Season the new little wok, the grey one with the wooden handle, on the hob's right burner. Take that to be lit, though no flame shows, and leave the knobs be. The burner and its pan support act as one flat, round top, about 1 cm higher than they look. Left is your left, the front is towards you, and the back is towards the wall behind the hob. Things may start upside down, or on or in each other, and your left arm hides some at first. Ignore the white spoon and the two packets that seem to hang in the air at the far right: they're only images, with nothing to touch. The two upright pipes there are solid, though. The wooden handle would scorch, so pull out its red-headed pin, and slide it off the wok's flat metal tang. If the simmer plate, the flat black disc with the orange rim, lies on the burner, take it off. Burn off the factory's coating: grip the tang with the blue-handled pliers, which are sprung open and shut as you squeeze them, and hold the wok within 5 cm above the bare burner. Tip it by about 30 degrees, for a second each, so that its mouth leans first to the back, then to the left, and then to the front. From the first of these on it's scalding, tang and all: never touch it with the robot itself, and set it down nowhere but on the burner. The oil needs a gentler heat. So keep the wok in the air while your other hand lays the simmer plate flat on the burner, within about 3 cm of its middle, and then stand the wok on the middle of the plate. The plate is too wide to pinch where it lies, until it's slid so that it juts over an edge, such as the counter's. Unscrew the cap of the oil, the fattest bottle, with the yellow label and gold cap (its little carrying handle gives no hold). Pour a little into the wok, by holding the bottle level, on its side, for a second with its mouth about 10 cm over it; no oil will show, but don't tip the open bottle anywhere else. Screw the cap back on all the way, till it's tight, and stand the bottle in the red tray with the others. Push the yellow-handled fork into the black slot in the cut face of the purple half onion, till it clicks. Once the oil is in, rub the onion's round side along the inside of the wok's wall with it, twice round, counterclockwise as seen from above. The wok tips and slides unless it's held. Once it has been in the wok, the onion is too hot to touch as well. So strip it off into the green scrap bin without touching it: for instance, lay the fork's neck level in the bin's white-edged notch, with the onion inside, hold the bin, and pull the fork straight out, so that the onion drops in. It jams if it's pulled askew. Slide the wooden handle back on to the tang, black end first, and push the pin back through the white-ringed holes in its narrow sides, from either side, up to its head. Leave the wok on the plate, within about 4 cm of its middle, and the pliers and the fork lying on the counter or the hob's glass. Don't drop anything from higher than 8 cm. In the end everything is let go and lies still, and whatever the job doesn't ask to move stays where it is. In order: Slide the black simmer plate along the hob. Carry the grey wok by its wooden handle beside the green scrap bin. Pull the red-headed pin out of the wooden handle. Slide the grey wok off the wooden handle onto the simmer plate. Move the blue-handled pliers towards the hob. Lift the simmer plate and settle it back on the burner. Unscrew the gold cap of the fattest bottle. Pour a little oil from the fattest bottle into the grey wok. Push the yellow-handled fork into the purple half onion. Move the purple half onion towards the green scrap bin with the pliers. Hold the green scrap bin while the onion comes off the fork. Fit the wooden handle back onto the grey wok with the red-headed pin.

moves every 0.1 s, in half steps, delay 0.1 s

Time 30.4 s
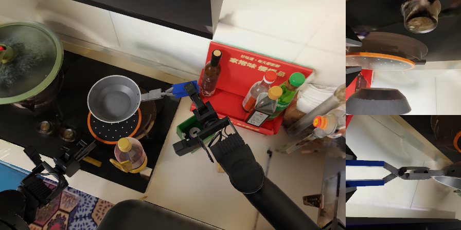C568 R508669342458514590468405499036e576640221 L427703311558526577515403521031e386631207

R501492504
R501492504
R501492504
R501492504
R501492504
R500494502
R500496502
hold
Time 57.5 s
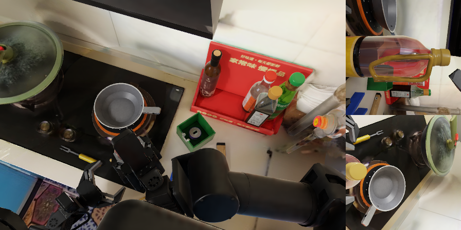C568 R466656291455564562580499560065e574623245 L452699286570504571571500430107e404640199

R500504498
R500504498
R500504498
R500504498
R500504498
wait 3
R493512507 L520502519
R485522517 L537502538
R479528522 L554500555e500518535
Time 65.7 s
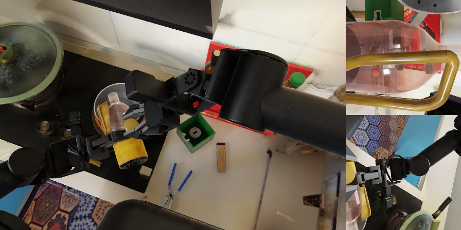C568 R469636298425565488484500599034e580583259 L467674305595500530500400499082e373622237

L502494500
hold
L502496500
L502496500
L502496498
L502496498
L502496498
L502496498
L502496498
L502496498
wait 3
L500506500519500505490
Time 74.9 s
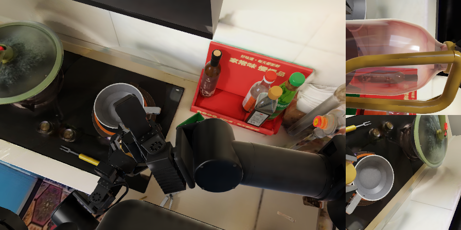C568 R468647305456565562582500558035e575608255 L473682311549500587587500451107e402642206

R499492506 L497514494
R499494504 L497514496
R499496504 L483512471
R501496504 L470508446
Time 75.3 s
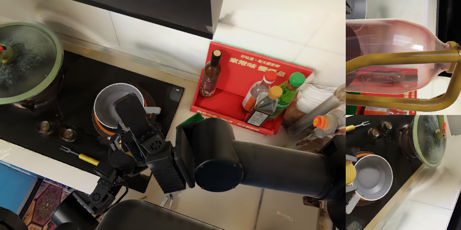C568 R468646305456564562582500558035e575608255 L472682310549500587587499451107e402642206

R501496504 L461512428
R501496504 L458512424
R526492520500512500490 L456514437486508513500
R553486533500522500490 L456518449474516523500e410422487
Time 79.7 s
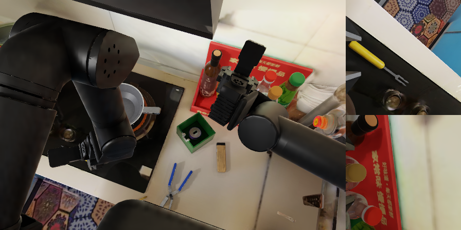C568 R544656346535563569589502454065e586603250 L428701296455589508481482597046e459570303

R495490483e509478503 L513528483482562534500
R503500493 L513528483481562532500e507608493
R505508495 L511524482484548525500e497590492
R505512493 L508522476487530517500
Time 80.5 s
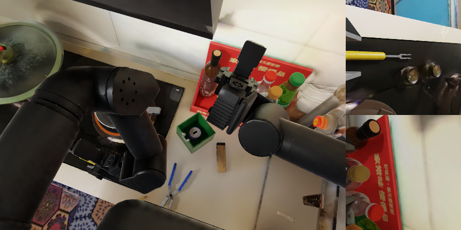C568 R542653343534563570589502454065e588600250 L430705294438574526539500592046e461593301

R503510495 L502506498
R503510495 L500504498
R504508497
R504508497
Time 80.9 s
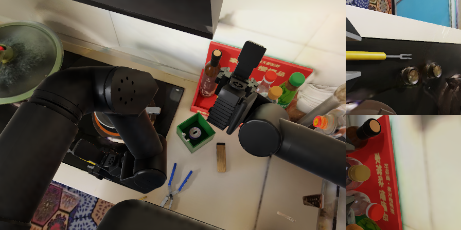C568 R542653343534563569589502454065e588600250 L430706294438574526539500592046e461594301

R504508497
R504508497
R504508497
R502506498
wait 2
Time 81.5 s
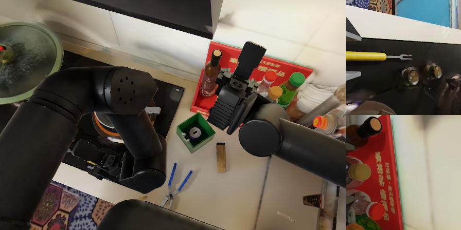C568 R543654343535563569589501454065e588600250 L430706294438575525538500592046e460594301

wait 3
L489514506
L475528510
L463534509e452540504
L463536507e444546504
L465536500
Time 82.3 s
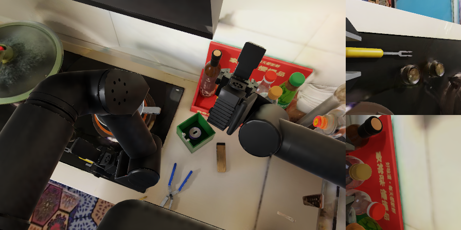C568 R543654343535564569589501454065e588600250 L426711297439575527539499592046e456598302

L468532502
R494508489491488494500e503472508 L480518502500502500460e465526498
R488518480483478485500e504460511 L489504498500502502460e464520500
R485518474477468476500 L498502490498498500465
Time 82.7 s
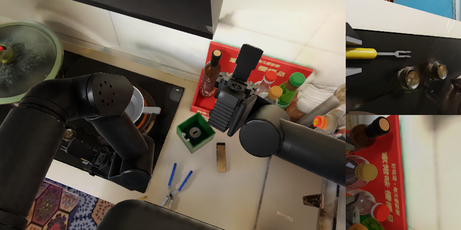C568 R542656341533566567591496459065e588598250 L421716298439575527540499592026e449604302

R478524469473462472500 L501502496500498500484
R474526466470458471500 L502472500500498500484
R476528466470458471500 L502444500498500498484
R478538453470460477530 L529426501490494488490e462422527
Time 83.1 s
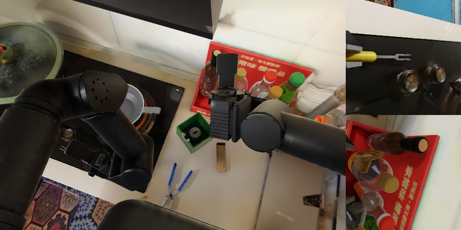C568 R538663333529574561595472488065e587590253 L421713297439575526539500592017e445602303

R475548439468460481530e481462520 L553422501484486478490e454402528
R475558425470464489521e488474512 L586422503478478465490
R476560419473468495506 L602424502470476459490
R468562412469468497500 L612422511469476453490
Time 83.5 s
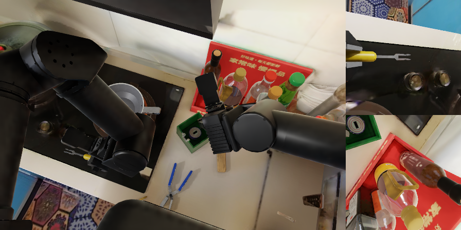C568 R532674320522584550591464521095e584585256 L433699294451587506529510595017e436585307

R456558412469464497500 L610420515471478452490
R443550417469460495500 L604420526475484452490
R439548421468458493500 L604424537479490451490
R449534442475466494500 L598428550483498450490
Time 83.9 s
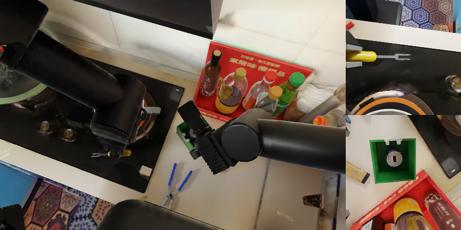C568 R523686302513593534580470552095e579586259 L455685296483597481522523595017e421568305

R462524458483474495500 L596432560485504448490
R480512481491488497500 L589436570491508447490
R493504495 L585440576495510446490
Re507520495 L588448574495512446490
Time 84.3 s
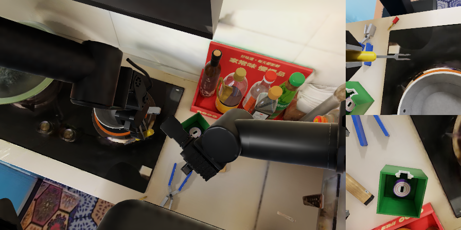C568 R517690295511596525571475566095e572587262 L475672308518594470536522591017e409564302

Re509524492 L594458571493514446490
R496500503 L604484549494514452490
R496500503 L611506533494512456490
R499498504 L615522506493512463490
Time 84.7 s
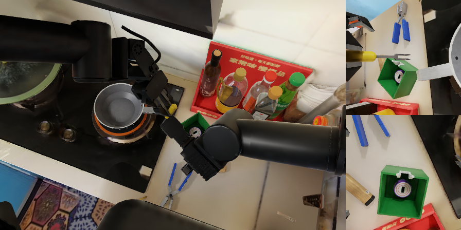C568 R517690294511596524571475566095e573589261 L496664321548580464551508586017e409572302

L609532499492510467490
R499498504e507520493 L578540492492516479490
R499498504e509522492 L543546492496522489490
L520552497499528496490
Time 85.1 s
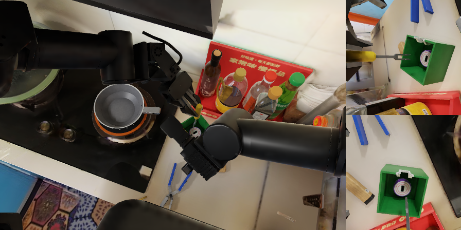C568 R517690295512596525571475566095e574591261 L513669322559567455560500580017e422585306

L510554496498532500490
L506552497498530500490
L506548497500528500490
Re505512495 L505530495500516500490
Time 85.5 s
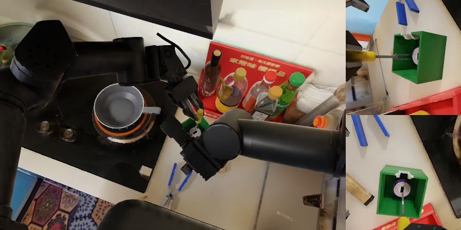C568 R517690295511596525571475566095e574592261 L514678322548567443576500565017e433596305

Re505512495 L507514495
L504502497
hold
L503498495
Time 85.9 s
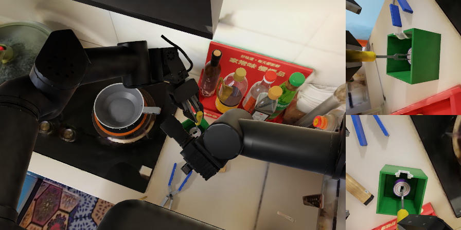C568 R517690295511596525571475566095e575594260 L515681322546567441579500562017e438601304

L503498495
L504498497
hold
hold
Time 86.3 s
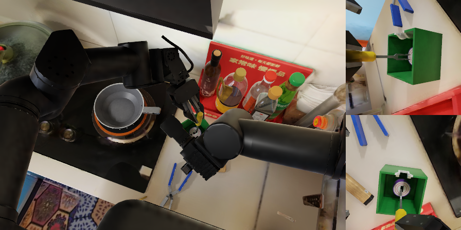C568 R517690295511596525571475566095e575594260 L515681321546567441579500561017e438601304

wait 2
L500506500500506500490
L498514500500512500490
L500514498500506500490
L503508495
hold
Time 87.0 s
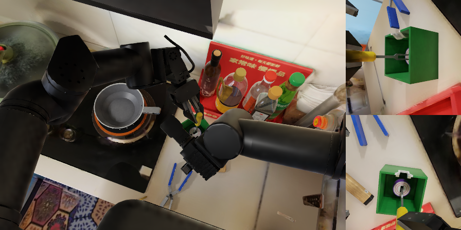C568 R517690295511596525571475566095e575594260 L515683321543567439582500557017e442604303

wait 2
L494502503
L492504503
L494504503
L498504500
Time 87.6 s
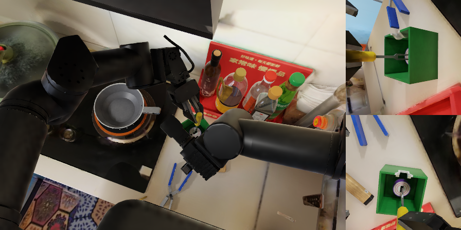C568 R517690295511596525571475566095e575594260 L514683322543567439582500558017e441604303

hold
hold
L501500496
L501500496
hold
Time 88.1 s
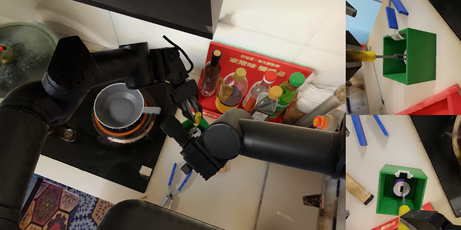C568 R517690295511596525571475566095e575594260 L514683322543567439582500558017e441604303

hold
hold
L502500500
L504500497
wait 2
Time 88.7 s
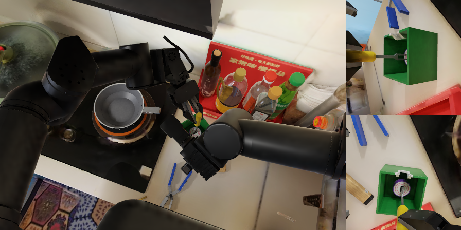C568 R517690295511596525571475566095e575594260 L515683321543567439582500558017e441604303

L500502500
L500504500
L500506500
L500508500
L500506498
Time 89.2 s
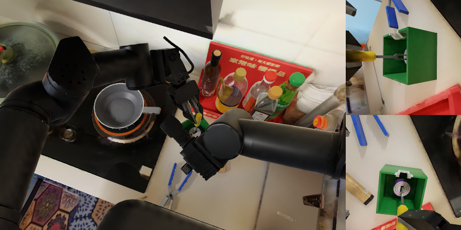C568 R517690295511596525571475566095e575594260 L514684322543567439582500558017e442605302

hold
hold
hold
L504504497
L504508497
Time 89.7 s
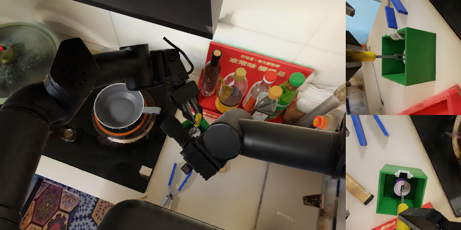C568 R517690295511596525571475566095e575594260 L514684322543567439582500558017e442605302

L504512497
L502514498
L504516497
L502518498
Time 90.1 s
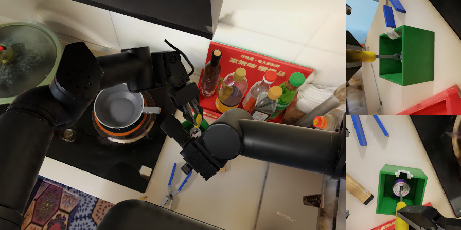C568 R517690295511596525571475566095e575594260 L515687321543567439582500558017e444607301

L502518498
L500516498
L502514498
L499516496
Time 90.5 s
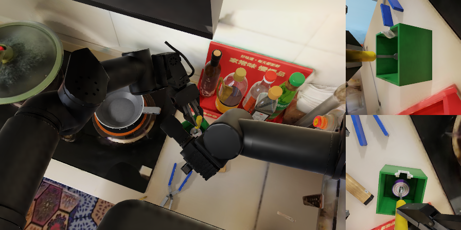C568 R517690295511596525571475566095e575594260 L515688321543566439582499557017e446610299

L497516496e512516490
L497512496e509514492
L500506498
L498506498
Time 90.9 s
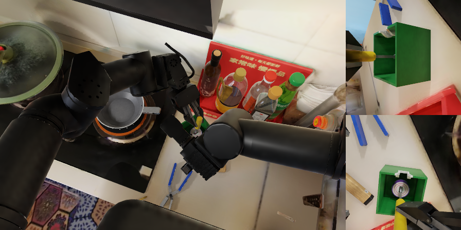C568 R517690295511596525571475566095e575594260 L516690321543567439582499557017e447611299

L498506498
L498506498
L496506499
L496506499
L498506498
L498506498
L496506499
L498506498
L498506498
L496506499
L498506498
R502504498498482500500 L497482496498486502490
R503506495496466499500 L497458496498474502490
R505506495494452499500 L488434500500470500490
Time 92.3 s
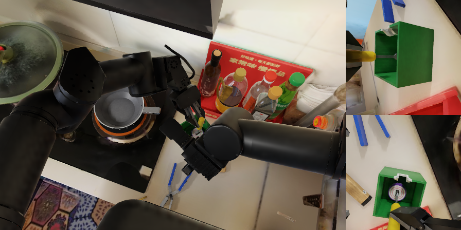C568 R517691295509596525565476572095e575593260 L517689320547566442577500563017e442607301

R503508495494444499500 L491424508502468500490
R500510490492442499500 L492426503500466500490
R498512486490442500500 L494426503500466500490
R473528472481448509500 L481434505498460500490
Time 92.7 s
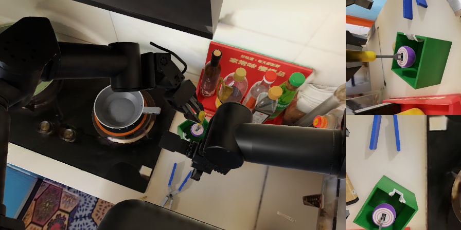C568 R517693293499598521532481593095e574589261 L516676320560566455560501580017e424591305

R450544460473454519500 L469440509494456503490
R460540467475450517500e489506504 L448452513487448506490
R480528481484446511500e494504503 L438456517485440507490
R490520488490444510500 L432462518485438507490
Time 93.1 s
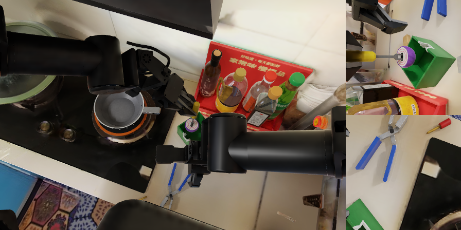C568 R509700287483599502497498600095e572588262 L509666322570566474528508596017e408581302

R494516489492444510500 L434462518485438507490e420466459
R502512498494444509500 L441464521491438506490e430472458
R500514498492442510500 L446464526495438507490
R502514498492444510500e493534497 L452466529501436506490
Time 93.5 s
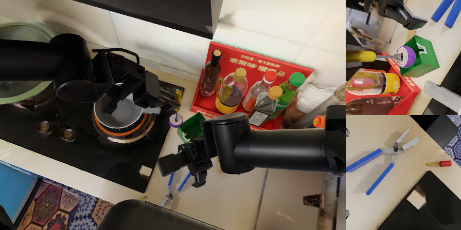C568 R506703285477596487456502590095e571588263 L496660327572569501482517597017e393575295

R497516496494444509500e493546495 L459470530505438505490
R493516493492446512500 L466474528509440506490
R491514495492446512500 L469476532514440508490
R494512499494456509500 L466478526514440508490
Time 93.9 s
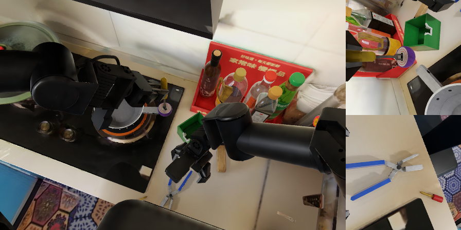C568 R506705284478593472423501564095e568595263 L488655334559572537439510579017e385575289

R496512499495466505500e475550494 L459486519511438506490
R498508498498482502500e496542489 L446494514509438505490
R491504497 L436500507507440503490
L423504501502438502490
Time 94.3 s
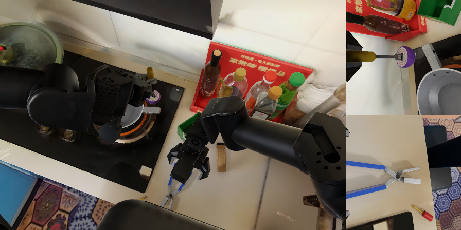C568 R505707284481592466412499547095e563603262 L477651339532569565410500543017e384578288

L416510495502436500490
Re512522488 L407512492502436500490
Re516528485 L403516491500438498490
R493500495 L421512492500450498490
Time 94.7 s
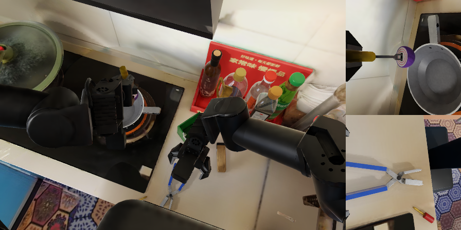C568 R506707284482592466412500547095e565604261 L459652340498567574400500498017e383582287

R493500497 L438510493500462500490
L469506495500480500490
Re503508495 L491504497
Re503508495
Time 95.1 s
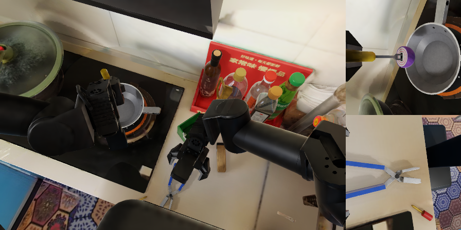C568 R505707284481592466412499547095e566606260 L449653339482567572403500475017e382584286

hold
hold
hold
hold
R493518505498496500483
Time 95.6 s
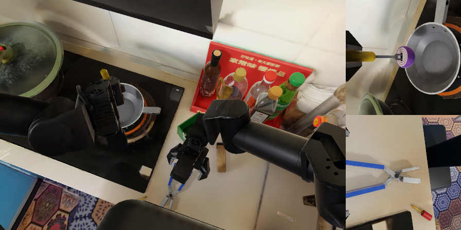C568 R505707284481592466412499547095e565608259 L449653339482567572403500475017e382584286

R484536511498490500483
R480548500498492500487
R483550487
R488546480
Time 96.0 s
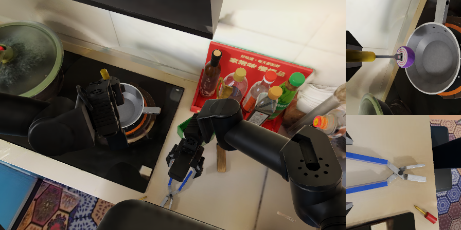C568 R503713285483592464410500543078e557613259 L449653339482567572403500475017e382584286

R484540478
R488520488498502502478
R489502494498502502478
R496492503500500500471
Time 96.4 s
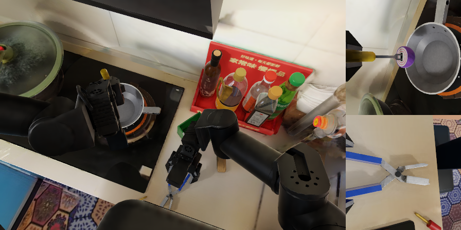C568 R502720282483592464410500543067e555621254 L449653339482567572403500475017e382584286

R500492502500500500482
R500492502500500500476
R500494502500500500483
R498496502500500502460e503508493
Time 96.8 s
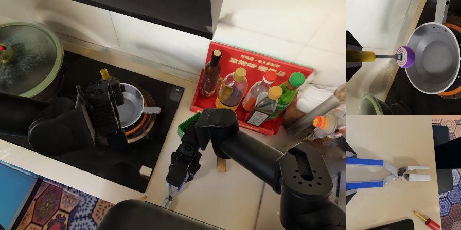C568 R501719282483592464410500543040e556621254 L449653339482567572403500475017e382584286

R498498502500500502464e503508493
R496498499500502502470
R498498500500500500470
R498498500500500500470
